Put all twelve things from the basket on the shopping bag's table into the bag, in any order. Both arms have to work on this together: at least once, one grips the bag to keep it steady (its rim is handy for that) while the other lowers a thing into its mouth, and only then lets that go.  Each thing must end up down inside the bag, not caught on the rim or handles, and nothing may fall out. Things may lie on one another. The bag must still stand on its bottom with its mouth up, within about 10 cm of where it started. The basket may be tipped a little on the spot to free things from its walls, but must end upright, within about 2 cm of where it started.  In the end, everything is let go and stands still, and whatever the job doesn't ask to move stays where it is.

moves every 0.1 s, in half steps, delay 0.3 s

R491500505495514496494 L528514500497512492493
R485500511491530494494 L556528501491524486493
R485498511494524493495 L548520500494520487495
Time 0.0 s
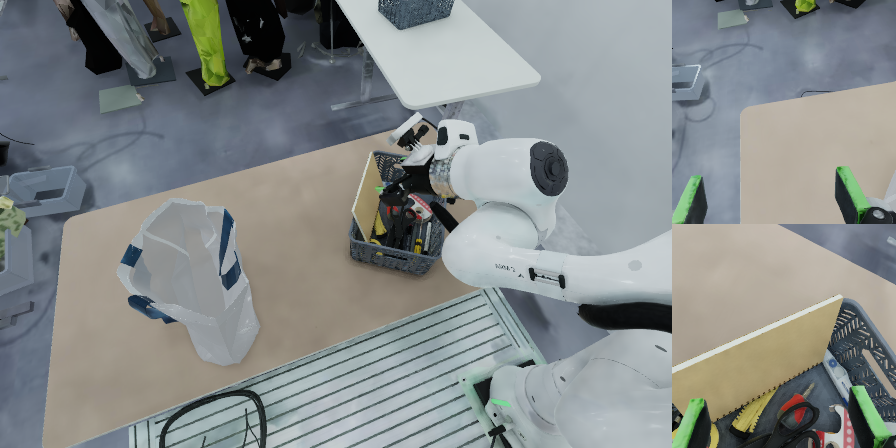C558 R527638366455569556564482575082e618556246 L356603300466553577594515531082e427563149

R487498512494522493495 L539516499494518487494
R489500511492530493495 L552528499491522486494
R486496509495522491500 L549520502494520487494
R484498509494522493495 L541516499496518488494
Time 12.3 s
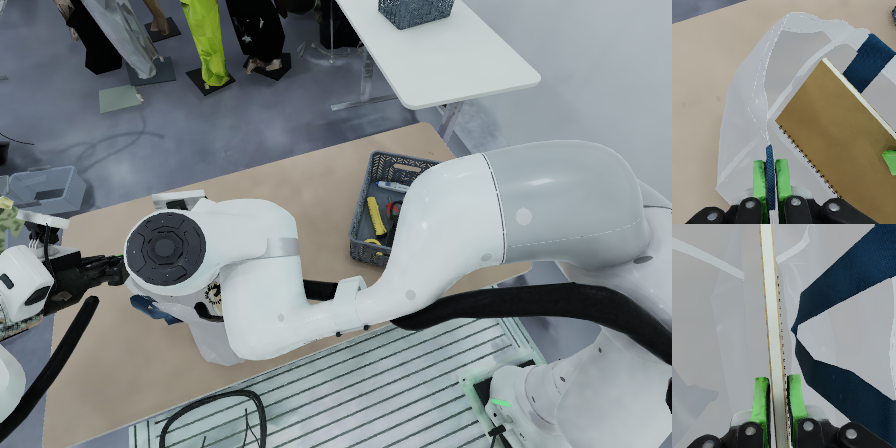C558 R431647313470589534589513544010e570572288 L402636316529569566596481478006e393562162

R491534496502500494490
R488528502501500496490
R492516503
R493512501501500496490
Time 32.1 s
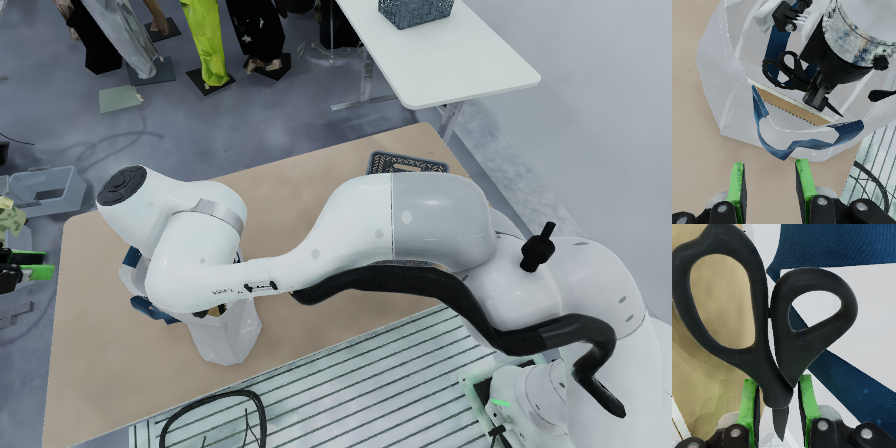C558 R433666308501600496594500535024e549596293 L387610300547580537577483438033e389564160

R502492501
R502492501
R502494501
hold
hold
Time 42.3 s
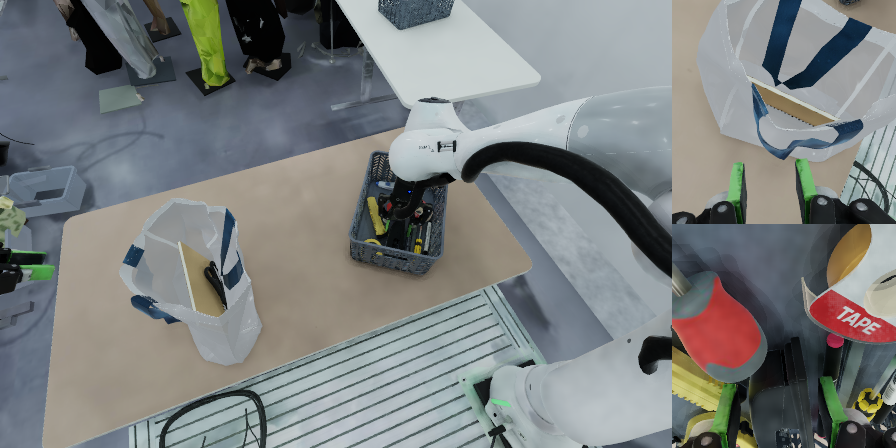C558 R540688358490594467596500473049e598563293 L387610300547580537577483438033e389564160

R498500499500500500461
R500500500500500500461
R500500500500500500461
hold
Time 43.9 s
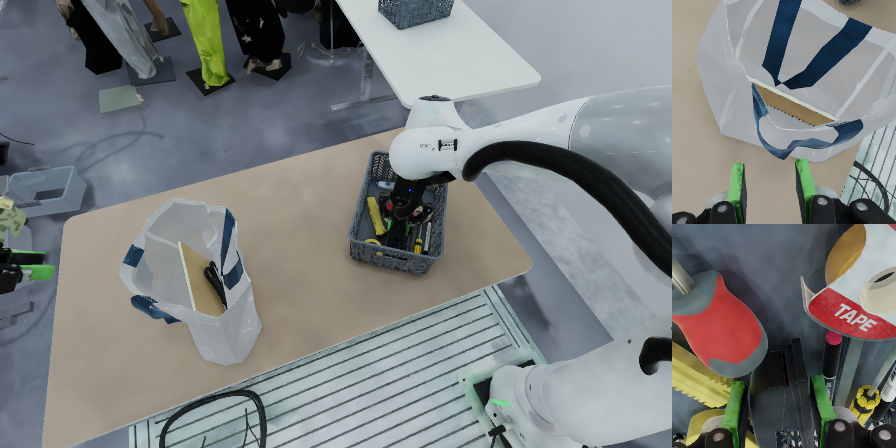C558 R540682360490594468596501473039e599562291 L387610300547580537577483438033e389564160

R500388511
R492388503506492502490
R491388501514484503490
R490388494516482502490
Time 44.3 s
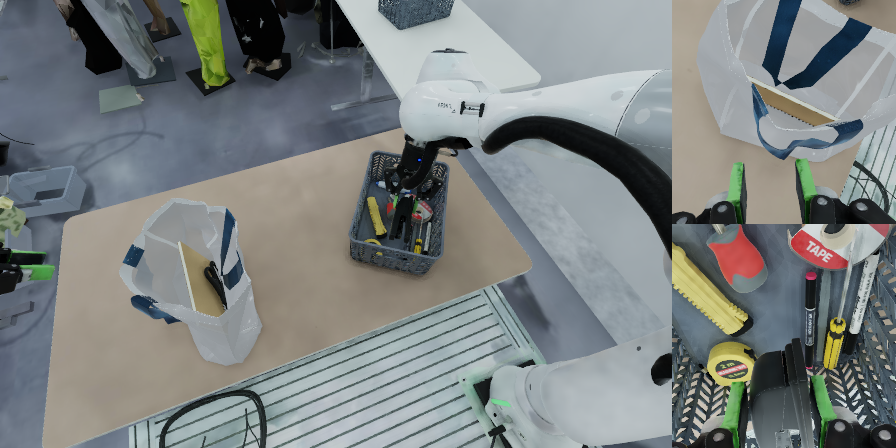C558 R541659363490594468596501473039e601559284 L387610300547580537577483438033e389564160

R486390492516482502490
R485392494516482502490
R486394492516482502490
R481394488516480502490
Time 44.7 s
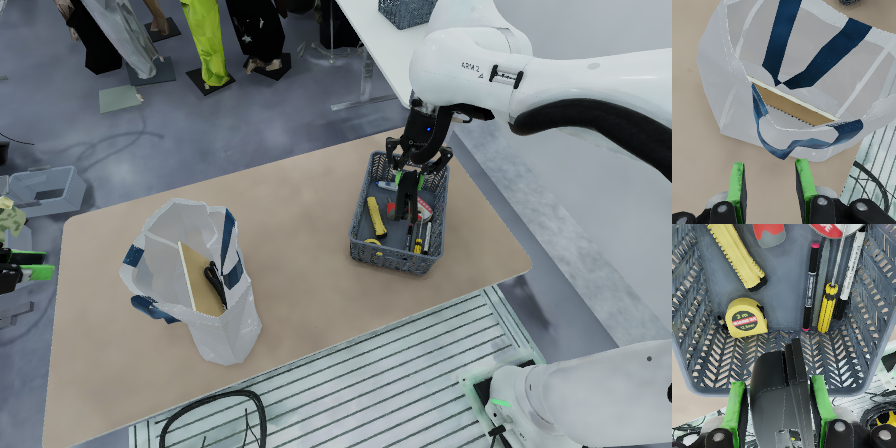C558 R538635362490597478599507486039e603557276 L387610300547580537577483438033e389564160

R474394490516480502490
R457406483518478503490
R443416475520476504490
R438448471514484502490
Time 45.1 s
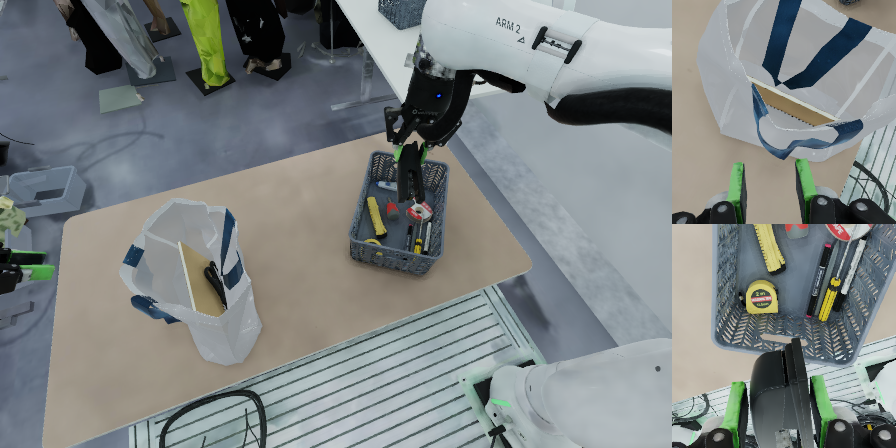C558 R533612360490599489599511502039e603556270 L387610300547580537577483438033e389564160

R441470474509492499490
R444486479506494500490
R460488488506496500490
R460494482504496500490
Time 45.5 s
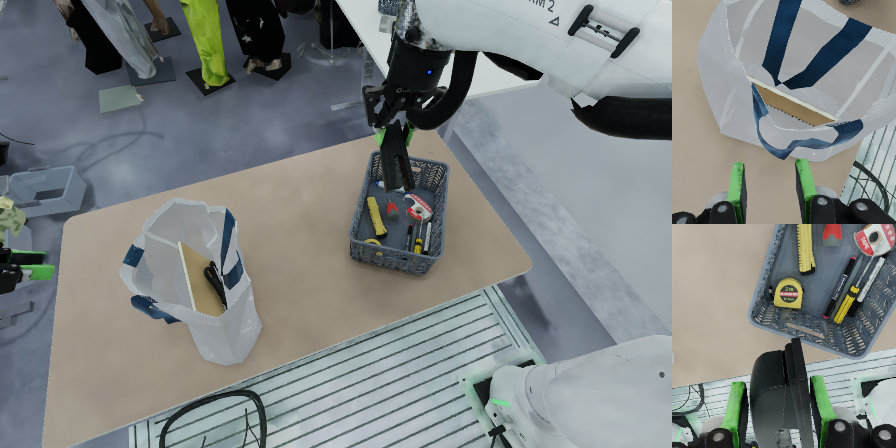C558 R521600355488599498598512515039e603555267 L387610300547580537577483438033e389564160

R450502480504496500490
R432504475506494500490
R457502485506496500490
R462504487504498500490
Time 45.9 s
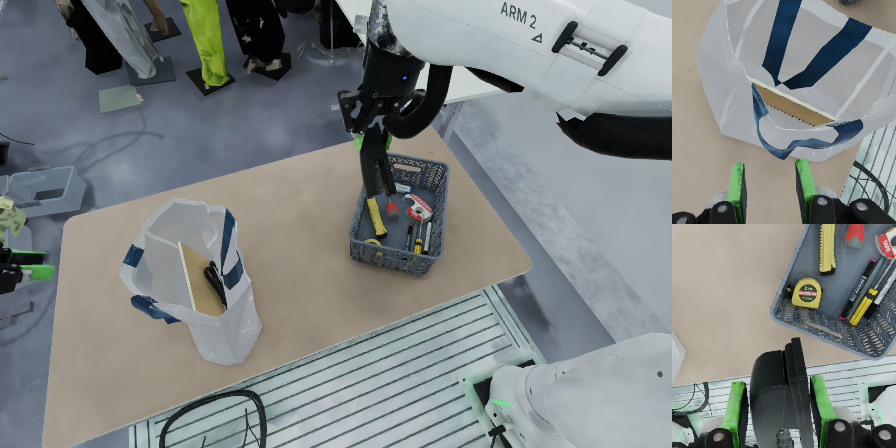C558 R510599350487599501597512520039e601556268 L387610300547580537577483438033e389564160

R451508482504496500490
R431512472506494500490
R458504485
R464502488504498500490
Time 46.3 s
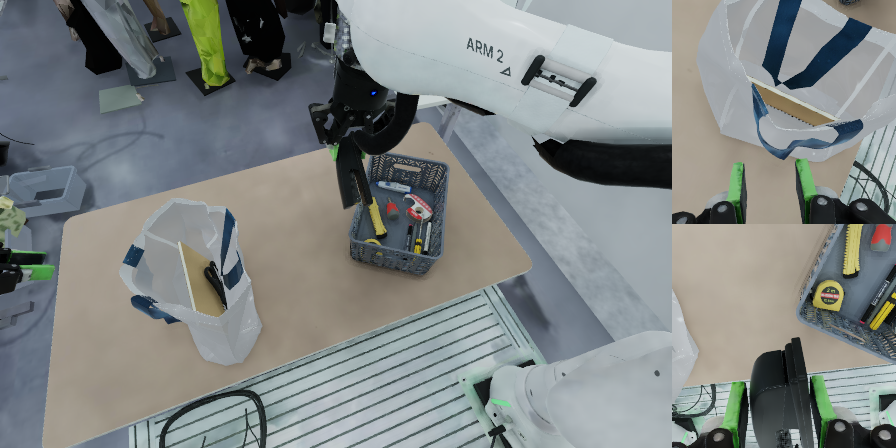C558 R499600345487599504596512525039e598556269 L387610300547580537577483438033e389564160

R449504482506496500490
R429512472506496500490
R458508485
R463502490504498501490
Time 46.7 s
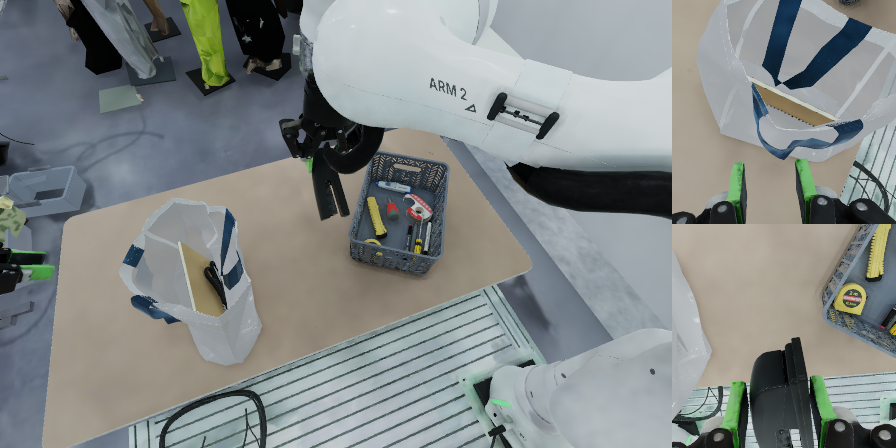C558 R488602340486599507595512528039e595557271 L387610300547580537577483438033e389564160

R449502482506494502490
R430510470506494500490
R458508487
R462502493504498500490
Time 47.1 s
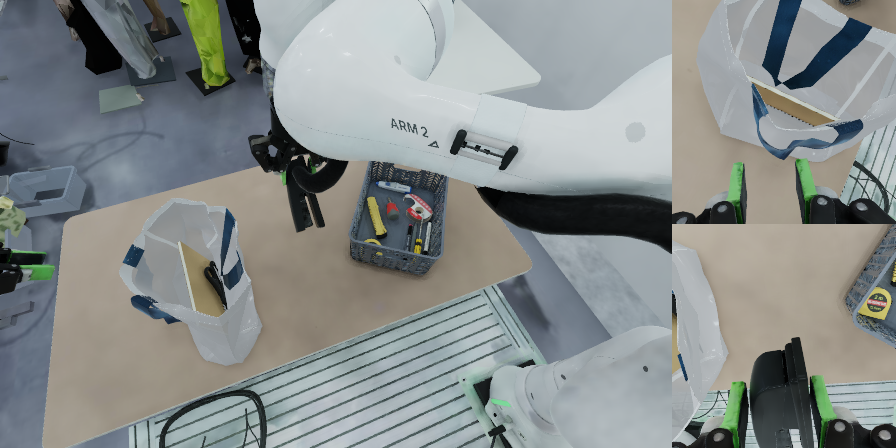C558 R478603335484598510594512532039e591559274 L387610300547580537577483438033e389564160

R451502482506494502490
R431508468506494500490
R456508487
R461502491504498501490
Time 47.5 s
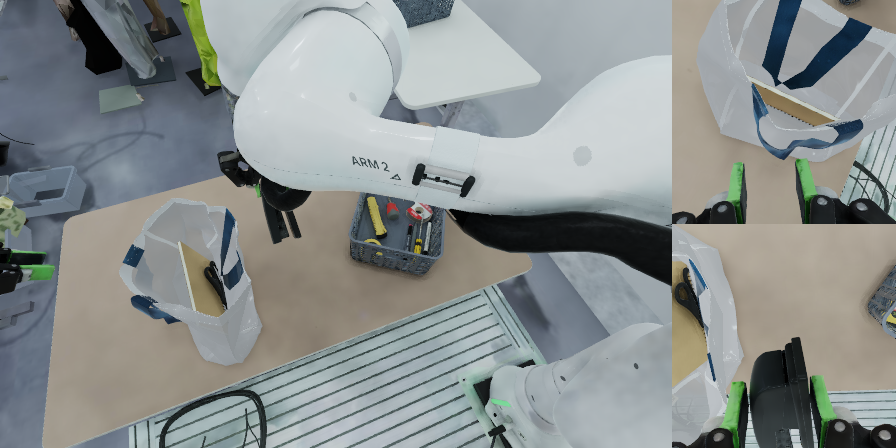C558 R467605330484598512593511536039e586561277 L387610300547580537577483438033e389564160

R451502482506496502490
R433508469508494501490
R456506487
R462506493504498501490
